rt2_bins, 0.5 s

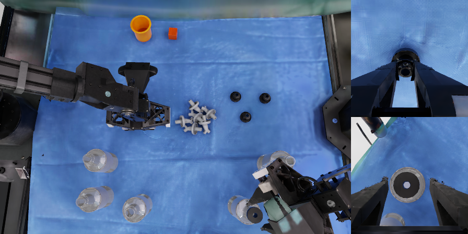R -208 -134 182, -31 50 -81, 85 52 0, 42. L 0 118 23, 0 3 -100, 1 -100 -2, 13. Camera -142 5 680, 24 4 -97, 1 -100 -4

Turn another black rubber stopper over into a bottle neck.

0 150 138 142 174 151 114 96 128 122 166 95 128 128 255
